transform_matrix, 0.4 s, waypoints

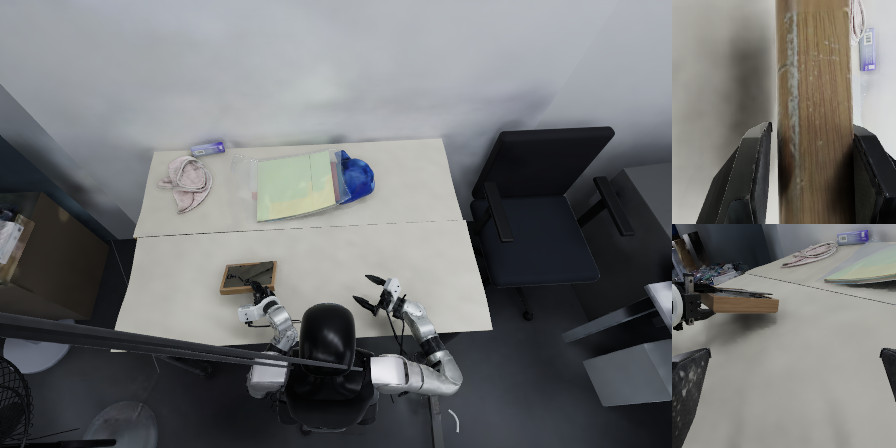R 258 -93 124, 48 88 -3, 85 -47 -25, 80. L 273 247 75, 71 60 -38, 43 6 90, 28. Camera -120 -19 1192, 49 1 -87, 2 -100 0
right matrix: 0.230 0.848 0.477 0.258 -0.095 -0.468 0.879 -0.093 0.969 -0.247 -0.027 0.124; gripper: 0.080
left matrix: -0.560 0.427 0.710 0.273 0.801 0.061 0.595 0.247 0.211 0.902 -0.376 0.075; gripper: 0.028

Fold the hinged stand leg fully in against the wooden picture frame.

right matrix: 0.222 0.849 0.479 0.258 -0.088 -0.472 0.877 -0.092 0.971 -0.237 -0.030 0.124; gripper: 0.081
left matrix: -0.540 0.457 0.707 0.272 0.807 0.045 0.588 0.241 0.237 0.889 -0.393 0.060; gripper: 0.000
